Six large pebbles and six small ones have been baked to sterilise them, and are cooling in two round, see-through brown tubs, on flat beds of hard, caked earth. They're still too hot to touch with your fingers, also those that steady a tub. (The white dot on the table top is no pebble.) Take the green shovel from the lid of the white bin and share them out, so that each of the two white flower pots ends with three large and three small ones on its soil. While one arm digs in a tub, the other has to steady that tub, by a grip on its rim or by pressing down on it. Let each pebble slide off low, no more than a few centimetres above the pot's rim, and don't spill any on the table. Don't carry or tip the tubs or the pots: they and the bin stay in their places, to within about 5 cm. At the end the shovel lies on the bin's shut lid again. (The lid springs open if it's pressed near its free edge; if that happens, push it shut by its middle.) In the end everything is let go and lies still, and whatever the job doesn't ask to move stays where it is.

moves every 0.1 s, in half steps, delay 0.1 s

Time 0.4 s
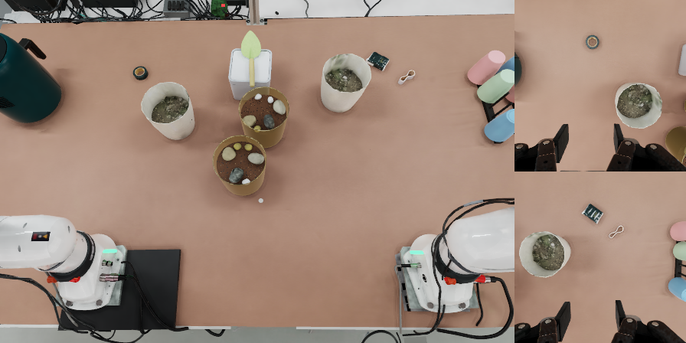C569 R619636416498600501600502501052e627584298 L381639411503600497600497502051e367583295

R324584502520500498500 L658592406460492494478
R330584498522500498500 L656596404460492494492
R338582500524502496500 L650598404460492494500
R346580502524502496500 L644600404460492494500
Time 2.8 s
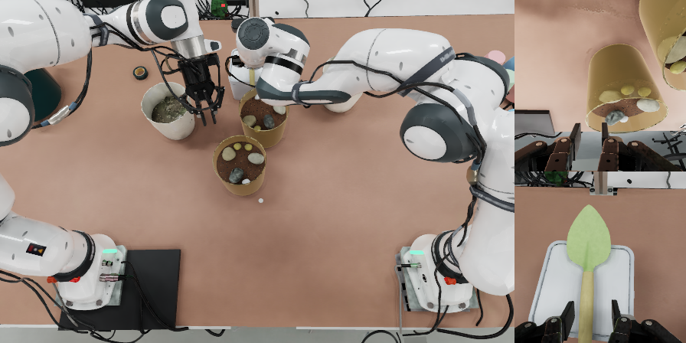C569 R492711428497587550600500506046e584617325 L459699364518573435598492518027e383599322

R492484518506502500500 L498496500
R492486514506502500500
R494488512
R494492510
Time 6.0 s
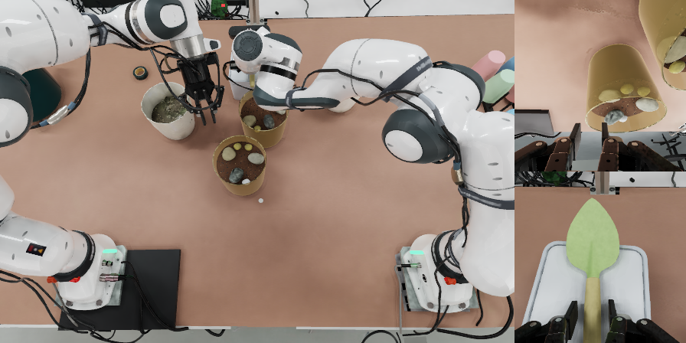C569 R489719432498585553600500504038e579625327 L459698364518574435598492518027e383598321

hold
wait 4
R502500500500500500462
R502500500500500500462
R500500500500500500464
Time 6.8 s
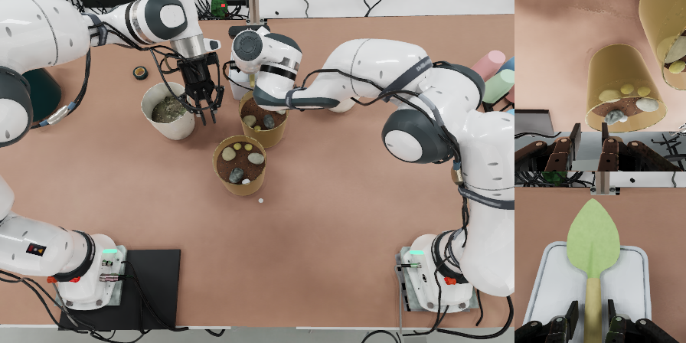C569 R489719433498585553600500504028e579625327 L459698364518574435598492518027e383598321

R500500500498500500481
R500500498498500500481
R500500498498500500481
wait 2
R506478498496496500490
R512458498494492498490
R534416486488476492490
R558382470482462486490
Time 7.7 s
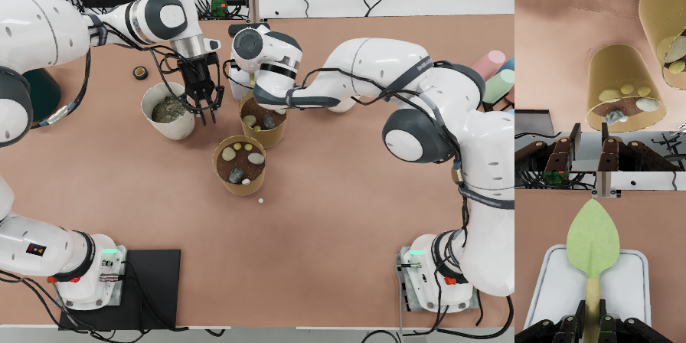C569 R489717434497585553600499506019e581624328 L459698364518574435598492518027e383598321

R592376432474440476490
R620386394470426468490
R634408372470414462490
R638426362472410458490
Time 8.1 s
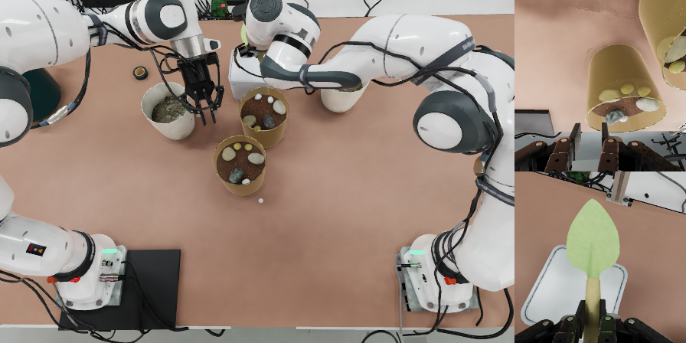C569 R498701431493590543593490535019e591613326 L459698364518574435598492518027e383598321

R628442370480408454490
R616452382486406452490
R598458396490406452490 L520500518
R584460408492408452490 L540500536
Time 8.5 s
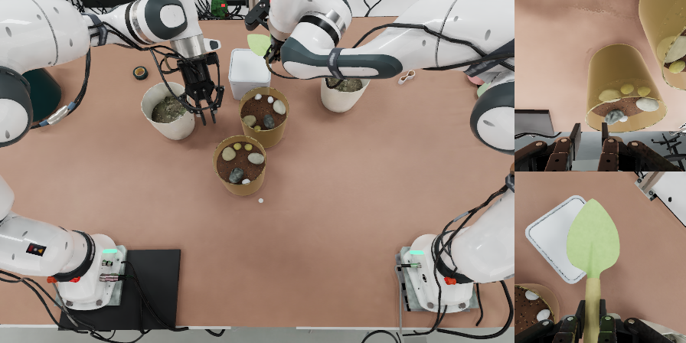C569 R514690419497594533563476574019e603599319 L459698364518574435598492518027e383598321

R568460418496408452490 L572500568
R554462424498408452490 L604502596
R540472428506408454490 L612520604
R532480434512410456490 L606540602494500506500
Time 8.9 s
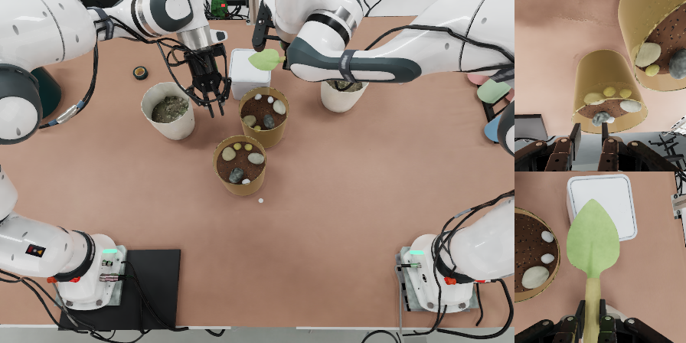C569 R520684410504595532516468593019e606594312 L467695371521575437598488518027e386603325

R524492436518410458490 L574562578494500508500
R516498436522410460490 L544572556494500510500
R512502442520424468490 L516556536496498510500
R514502448516440474490 L502534524496498510500
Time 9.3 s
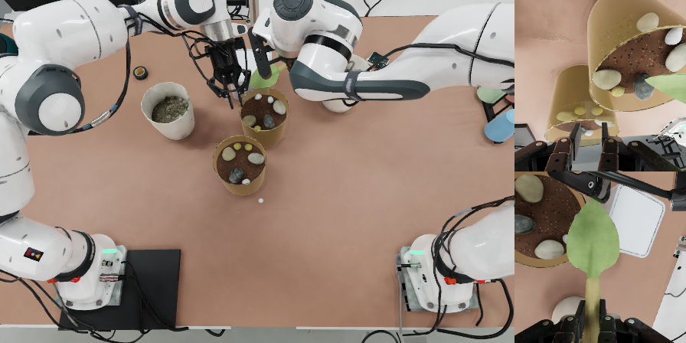C569 R519682404505591541467462587019e608590306 L479702380521574436598487517027e393616335

R522500462512462482490 L496514518498498510500
R526498476508478488490 L494504514500500512500
R528496484506488492490 L494504512500500512500
R528496486504494494490 L494508510498500512500
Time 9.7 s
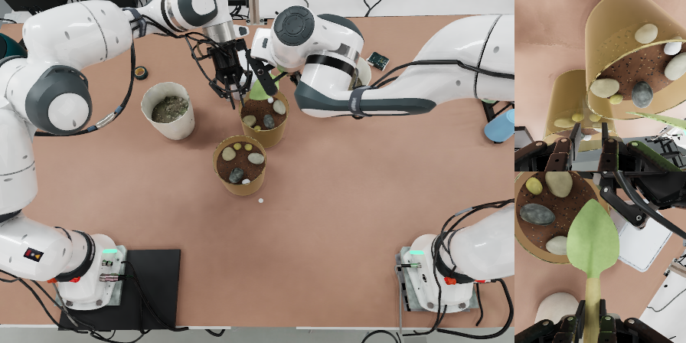C569 R518683400503589546449462577019e608588302 L479704381521574436598487517027e394619337

R526498488504494494490 L500510510498498508500
R526498486504496494490 L504510512
R524498486504496496490 L504506512
R518498486 L502500510
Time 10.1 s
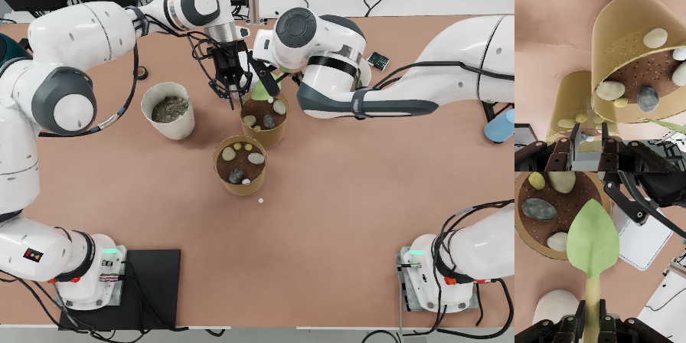C569 R519682399503588547447462576019e609588300 L479705381518574435598492518027e395621338

R512500490 L500494506
R506500496 L500492502
L498494498
R496502504 L498496496
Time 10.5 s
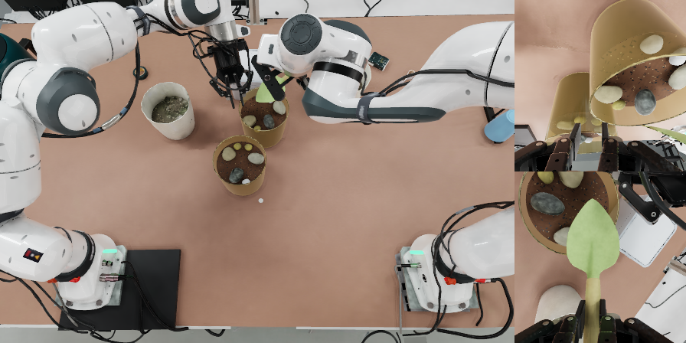C569 R522682397504587548446461575019e610586297 L479705383519574435598492518027e396623338

R494504504 L498498496
R494504504 L498498496
R494504504 L496498496
R494504502 L496498496
R494504502 L496498496
R494504502 L496498496
R494504502 L496498496
R494504502 L496498496
R494502502 L496500496
R494502504 L496500496
R494498504
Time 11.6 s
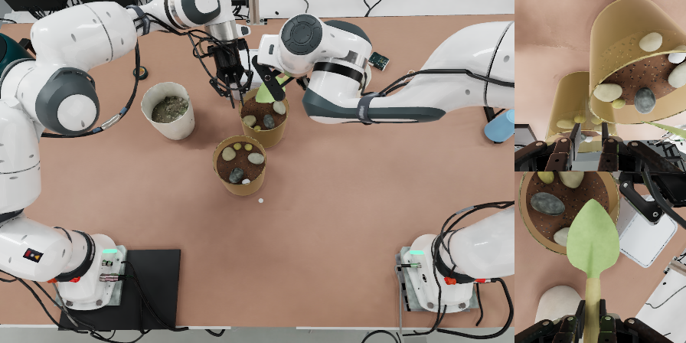C569 R522682398504588548446461575019e610587298 L479704382518574435598492518027e396623338

R496498504
R496498502
L502502504
L504502504
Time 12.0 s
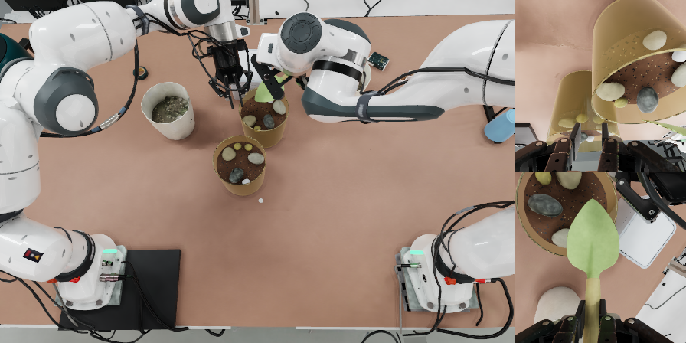C569 R521682398503588548446461575019e610587298 L478704382518574435598492518027e396622338

L504502504
L504502504
L502502502
hold
hold
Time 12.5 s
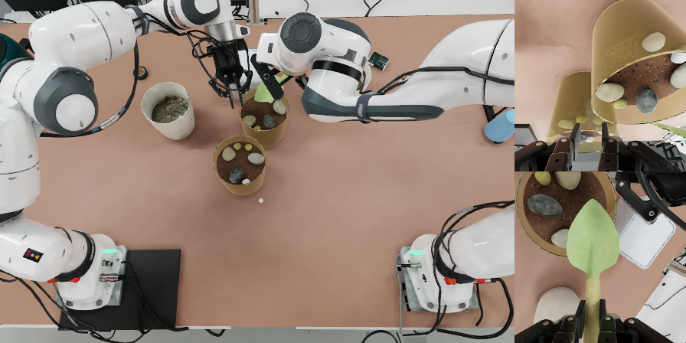C569 R521682398503588548446461575019e610587298 L478705382518574435598492518027e395622338

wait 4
L502504498
L502510498
L502520496
L502530494
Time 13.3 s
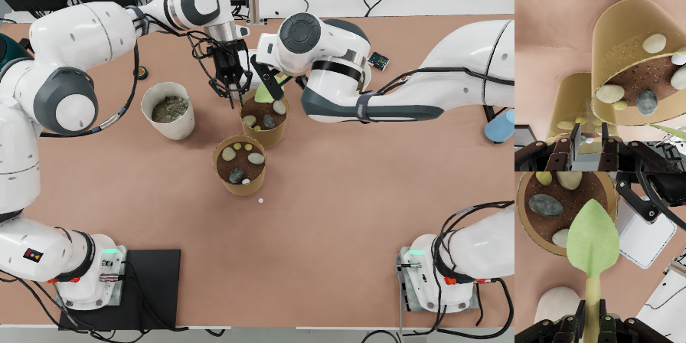C569 R521682398504588548446461575019e610587298 L479705382518574435598492519027e395622338

L502538494
L500544494
L500538496
L500532498
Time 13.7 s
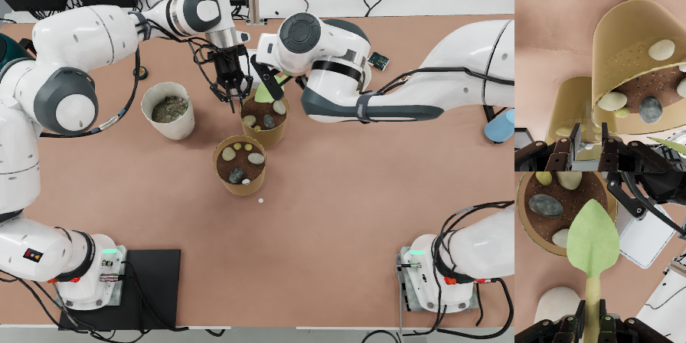C569 R521682398504588548446461575019e610587298 L479710381518574435598493519027e395622338

L500520500
L500512502
L500506504
L500504504
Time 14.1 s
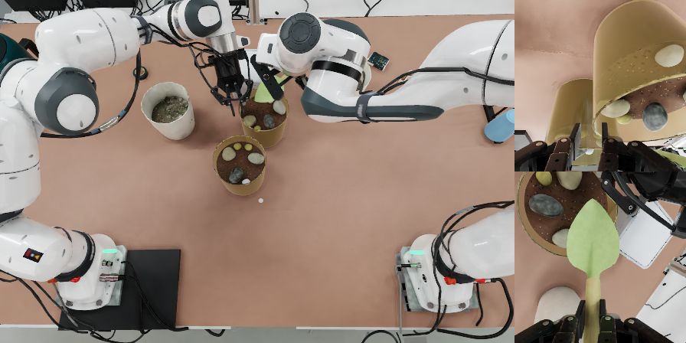C569 R521682398504588548446461575019e610587298 L479713380518574435598493519027e395622338

R506504498 L500504504502504498473
R512510496502498502490 L500504504502504498473
R512518494 L500504504502502498475
R514528494504496502490 L500504504500502500492
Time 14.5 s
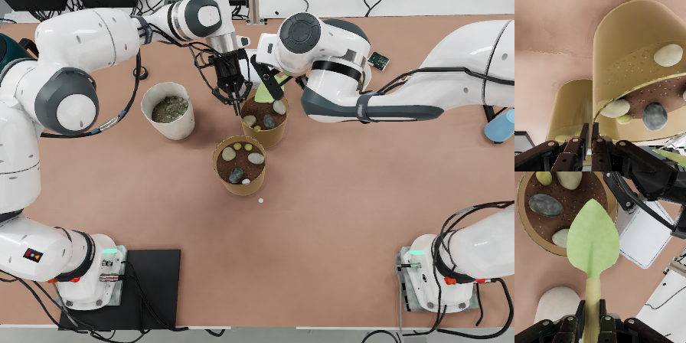C569 R521683398504588548446462575019e610587298 L479713381518574435598492518005e395622338

R512524494 L500504504
R510518494 L500506504
R508510494 L500506504
R506506496 L500506504
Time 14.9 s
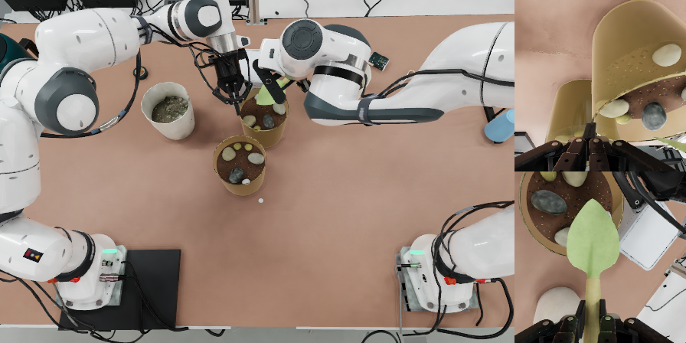C569 R522685398503587548444461573019e610587299 L479713381519574435598492518002e395623338

R506504496 L500506504
R508504496 L500506504
R508502496 L500506504
R508496496 L500506504
